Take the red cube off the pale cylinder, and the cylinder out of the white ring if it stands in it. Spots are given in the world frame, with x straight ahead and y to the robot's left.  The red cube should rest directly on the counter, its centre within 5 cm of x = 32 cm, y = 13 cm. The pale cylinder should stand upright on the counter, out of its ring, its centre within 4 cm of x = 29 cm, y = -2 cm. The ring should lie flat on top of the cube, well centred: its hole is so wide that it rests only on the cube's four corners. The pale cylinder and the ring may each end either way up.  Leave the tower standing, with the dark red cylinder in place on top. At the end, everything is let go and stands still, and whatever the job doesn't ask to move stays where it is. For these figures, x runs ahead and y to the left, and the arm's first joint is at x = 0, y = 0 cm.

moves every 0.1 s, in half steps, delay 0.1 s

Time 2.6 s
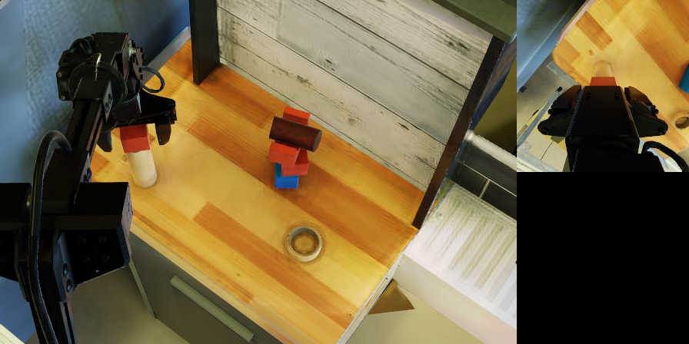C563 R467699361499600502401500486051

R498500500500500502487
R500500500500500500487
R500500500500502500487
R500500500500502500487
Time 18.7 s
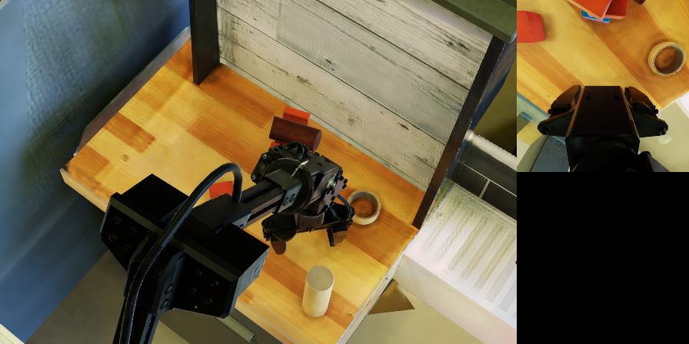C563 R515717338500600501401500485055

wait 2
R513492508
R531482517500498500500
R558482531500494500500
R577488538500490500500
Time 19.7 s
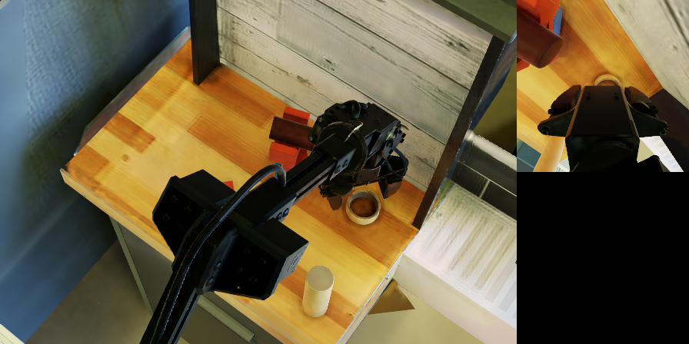C563 R532718352501600504402502478055

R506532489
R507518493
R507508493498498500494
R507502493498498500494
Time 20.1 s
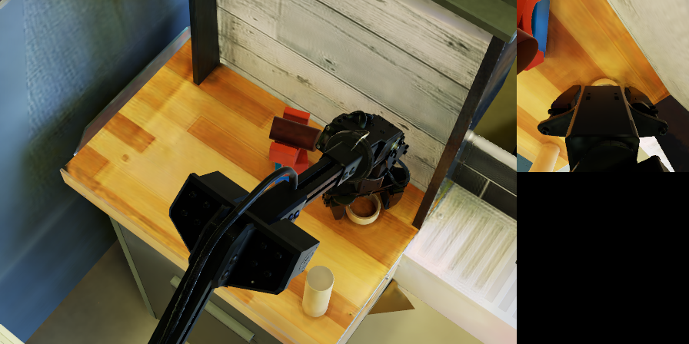C563 R532722351499600502402500478053

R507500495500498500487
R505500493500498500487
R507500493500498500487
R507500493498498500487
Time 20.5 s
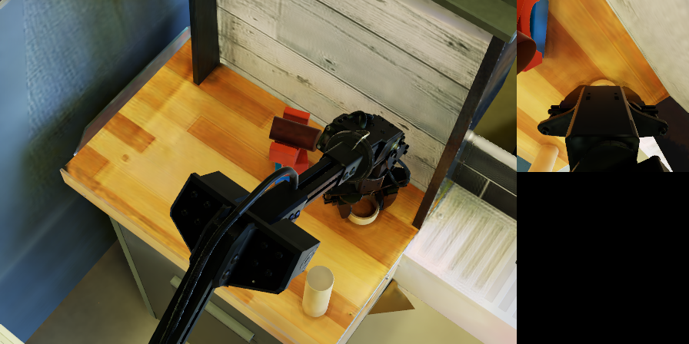C563 R532722351500600502403500477040

R505500495500500500494
R505502493500500500494
R502490498498500500494
R500482498498500500504
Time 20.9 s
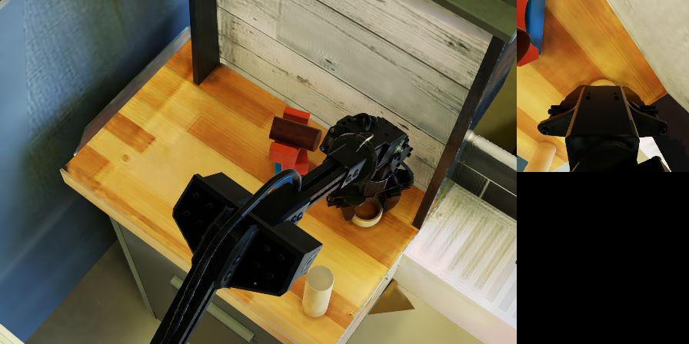C563 R533722350500600502403500477039

R500470502
R500460502
R501468504
R503480504
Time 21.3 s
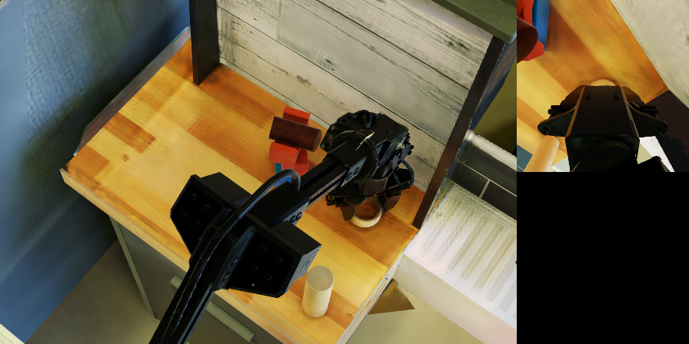C563 R533719350499600501403499477039

R501488504
R502490502
R500492502
R500492502
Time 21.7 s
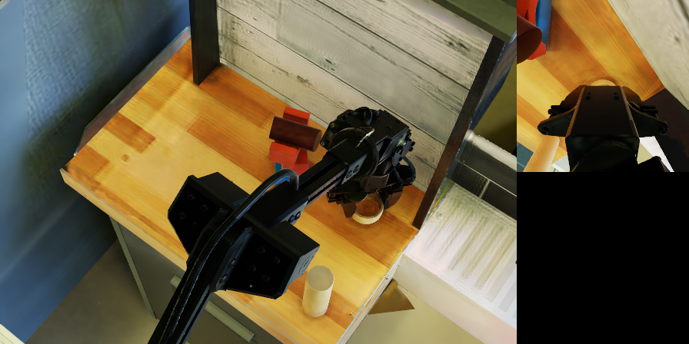C563 R533718350499600501403499477039

R500494502
R500496502
hold
hold
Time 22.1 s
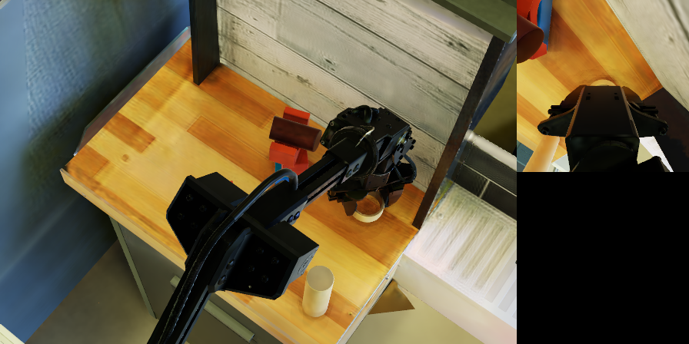C563 R533718350499600501403500477039

R496484501
R491470497
R466460489
R443456483502502500500
R422462482500506500500
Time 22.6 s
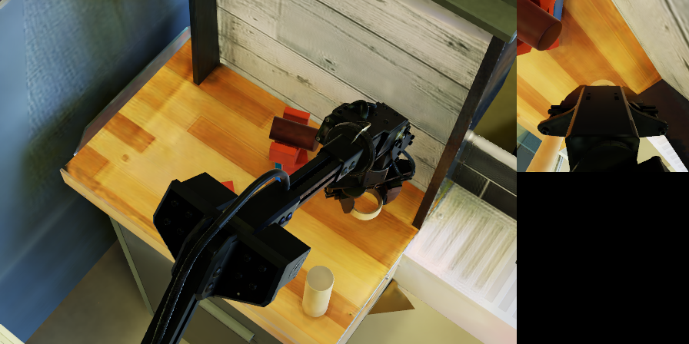C563 R529711346499600500402498479039

R406468493502504498500
R396478506502502500500
R393486513502500500500
R395498527502500500500
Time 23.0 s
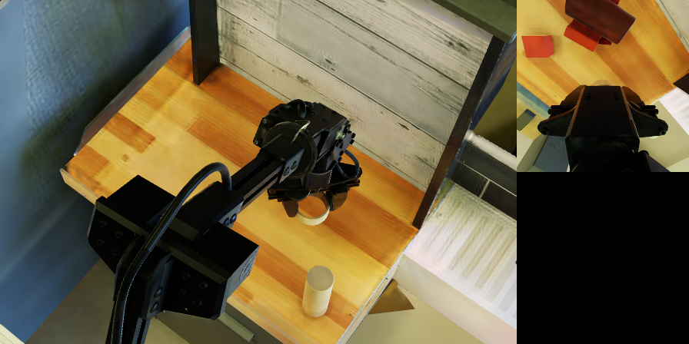C563 R512706345499600500401499485039

R394504535502500500500
R407518539502500500500
R419528539
R448534527
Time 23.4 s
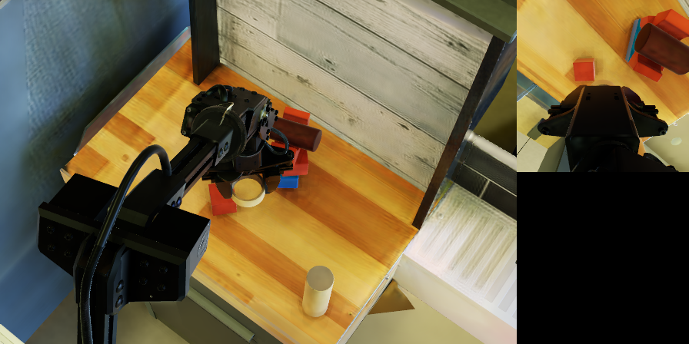C563 R495707351500600502401500488039

R468540513
R483534507
R486528502
R488516504
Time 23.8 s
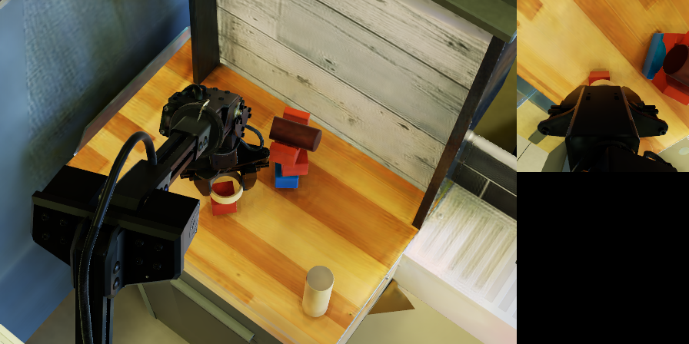C563 R492712353500600502401500486039

R490512502
R492510501
R492510499
R494510501
R492510499
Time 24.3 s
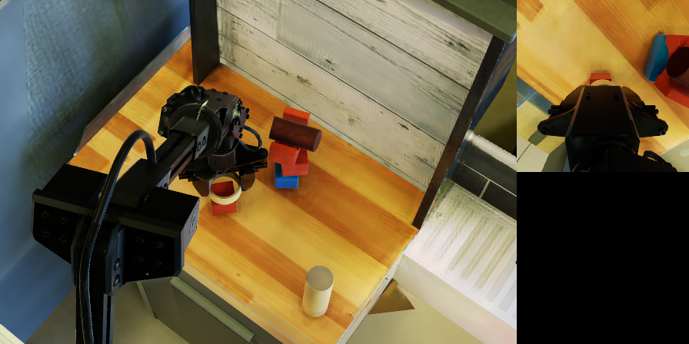C563 R491712353500600502401500486039

R494508499
R498504500
R500502500
hold
